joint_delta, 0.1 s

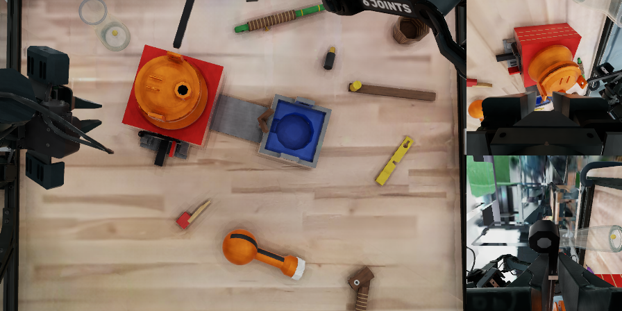R joints -44 137 83 53 -48 89, 326 48 156, -5 100 0, 1 0 -100, 7. L joints 21 56 52 -49 0 38, 85 217 205, 20 -60 -77, 91 -17 37, 21. Camera -4 4 865, 4 1 -100, -1 -100 -1

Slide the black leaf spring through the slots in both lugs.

R501500496505497506493 L500500500500500500501
